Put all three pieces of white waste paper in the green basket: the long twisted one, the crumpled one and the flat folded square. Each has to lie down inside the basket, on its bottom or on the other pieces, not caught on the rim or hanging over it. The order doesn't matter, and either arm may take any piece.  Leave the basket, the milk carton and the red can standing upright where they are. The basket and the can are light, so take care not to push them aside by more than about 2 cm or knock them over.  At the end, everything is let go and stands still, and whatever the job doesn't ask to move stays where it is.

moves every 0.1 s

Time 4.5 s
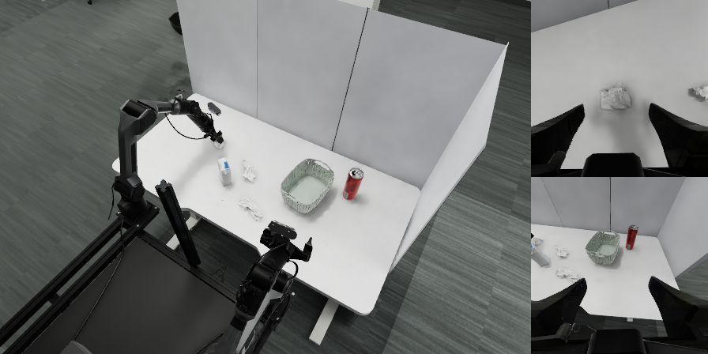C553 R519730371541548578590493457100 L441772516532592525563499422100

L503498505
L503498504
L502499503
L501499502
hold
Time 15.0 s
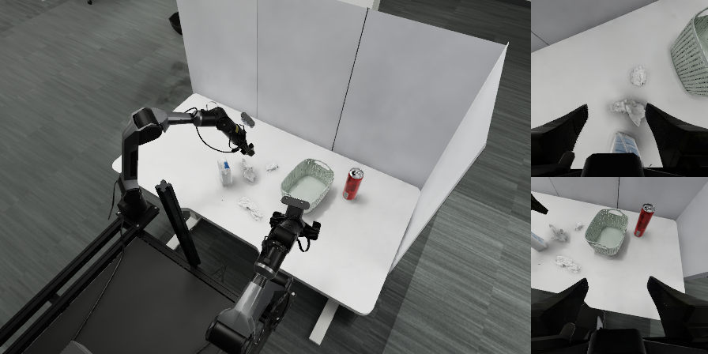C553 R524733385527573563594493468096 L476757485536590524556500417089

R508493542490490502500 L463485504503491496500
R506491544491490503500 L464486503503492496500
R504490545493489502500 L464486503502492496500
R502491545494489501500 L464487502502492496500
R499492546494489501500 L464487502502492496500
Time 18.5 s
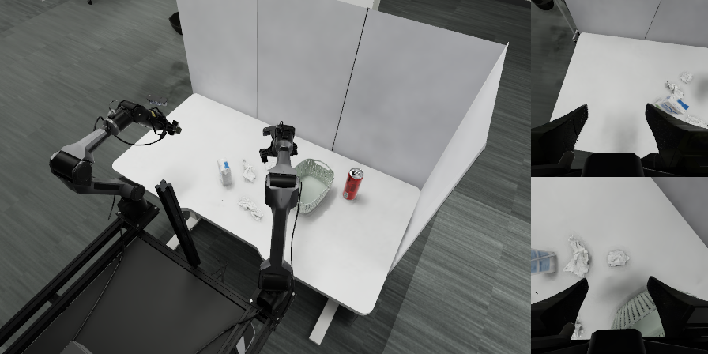C553 R507763474489594532595501531096 L405729483526582551591497458089

R494517512499496500500
R494515512500497500500
R494514510
R495511509500498500500
R496508509
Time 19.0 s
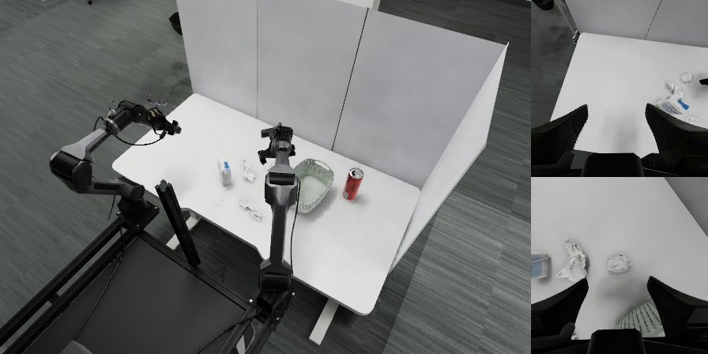C553 R505769478488595530594501533096 L405729484526582551591497459089

R496507509
R497506508500498500500
R497507507
R497507506
R497505503
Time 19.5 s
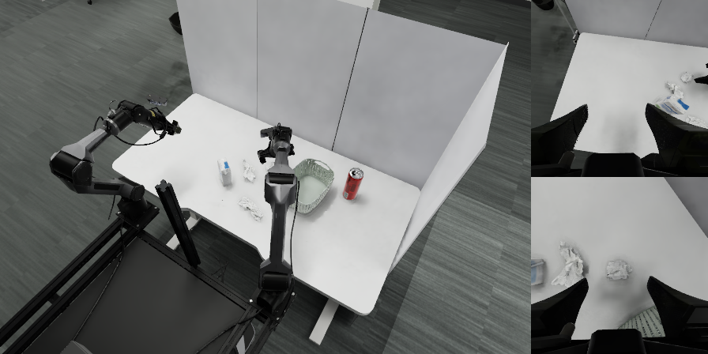C553 R505771481488594531594501534096 L405729484526582551591497459089

R498503501
hold
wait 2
R499514502500498500495
R500527505500498500495
R500534507
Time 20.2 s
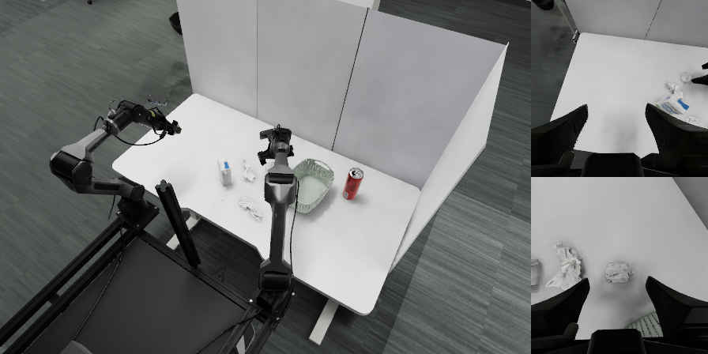C553 R504776482488594530593500536091 L405729484526582551591497459089

R500536507
R500529505
R500523505
R500516504
R500511503
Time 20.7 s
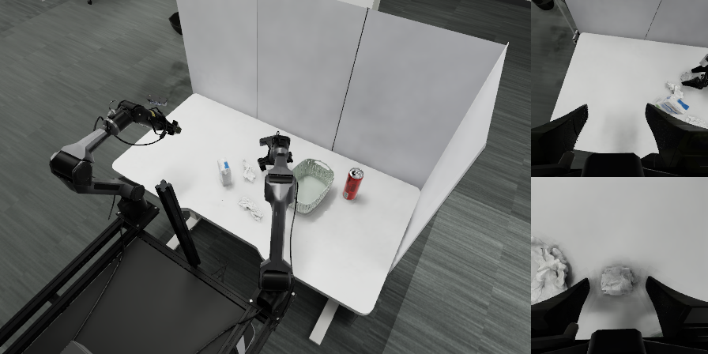C553 R504786483488595530593501537091 L405729484526582551591497459089

R500506502501501501460
R500503502501501501460
R500503501501500501460
R501503501500500500460
R501503501500500500460
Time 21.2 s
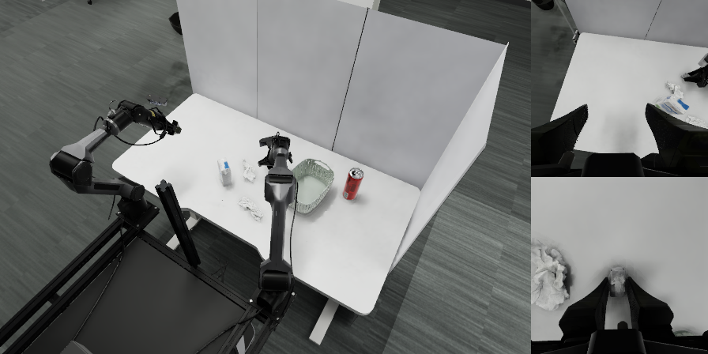C553 R503787483487594530593501537023 L405729484526582551591497459089

R501502501500501500473
R501502500500501500484
R501502500500501500484
R501502500500500500484
R502483496
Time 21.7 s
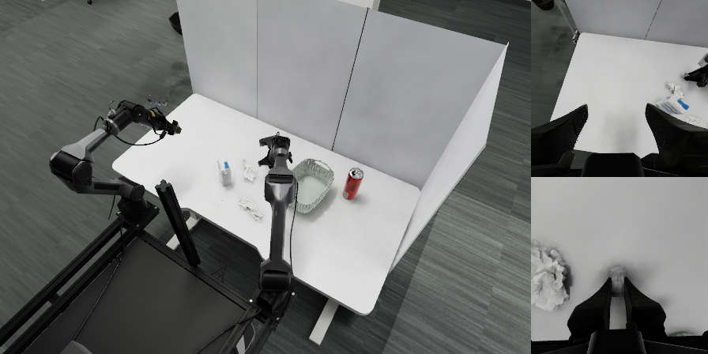C553 R503787483487594531593501537017 L405729484526582551591497459089

R503464493
R503445489
R504429488
R504443492
R504464495
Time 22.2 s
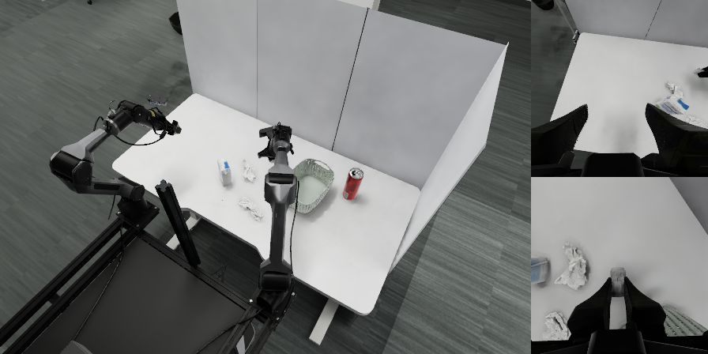C553 R503770481486594530593502537017 L405729484526582551591497459089

R503484497
R503492497
R503492498
R503492498
R503492499
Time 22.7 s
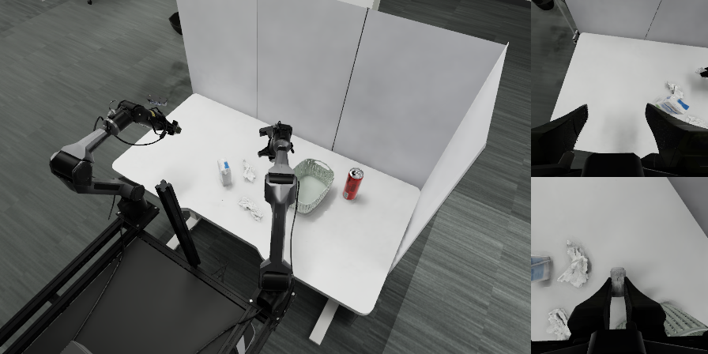C553 R504769480486595529593502537017 L405729484526582551591497459089

R502493500
R501495501
R501497501
hold
hold
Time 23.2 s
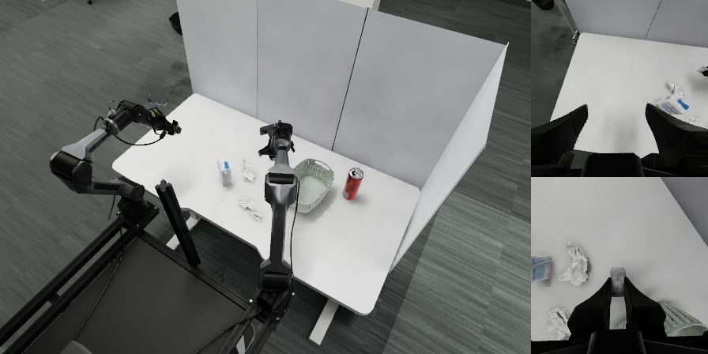C553 R504767480487594530593501537017 L405729484526582551591497459089

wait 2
R506491496
R512482492501500500490
R527473482
R537469474502499500490
R540479470500498501490
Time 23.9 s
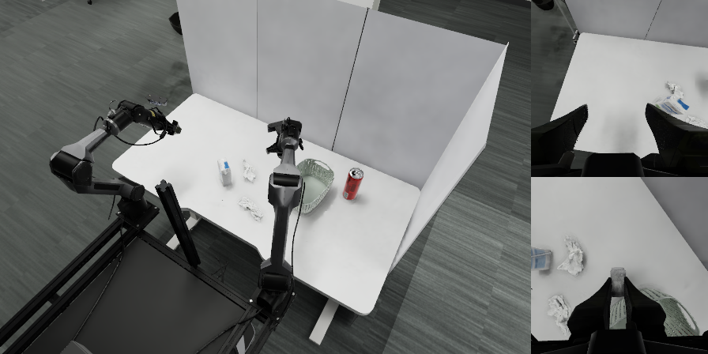C553 R514758475488594532593499536017 L405729484526582551591497459089

R537489471
R532497473498498502490
R529502472498498502490
R529503472498498501490
R529504472
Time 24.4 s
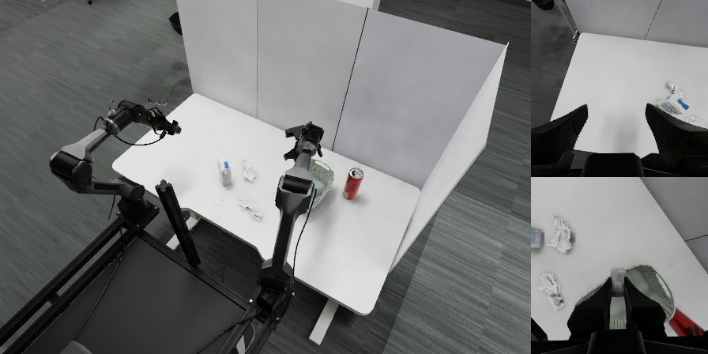C553 R530755464487594531593501537017 L405729484526582551591497459089

R527513476
R525522479500500501490
R520525485
R509532494
R500538502
